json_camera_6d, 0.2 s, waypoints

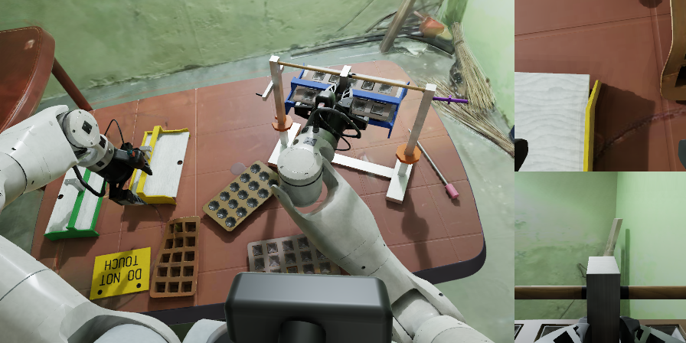R 181 -175 765, 41 -77 49, 90 26 -35, 14. L -286 39 914, 37 48 80, -2 86 -50, 82. Camera 851, -14 -55 -82
{"right": {"position": [0.181, -0.175, 0.765], "rotation": [-0.135, -0.585, -0.800, 0.900, 0.265, -0.345], "gripper": 0.014}, "left": {"position": [-0.286, 0.039, 0.914], "rotation": [0.929, -0.167, -0.330, -0.023, 0.864, -0.504], "gripper": 0.082}}

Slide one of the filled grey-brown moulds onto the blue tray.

{"right": {"position": [0.184, -0.178, 0.766], "rotation": [-0.131, -0.583, -0.802, 0.900, 0.269, -0.342], "gripper": 0.000}, "left": {"position": [-0.286, 0.039, 0.914], "rotation": [0.929, -0.168, -0.329, -0.022, 0.864, -0.503], "gripper": 0.082}}
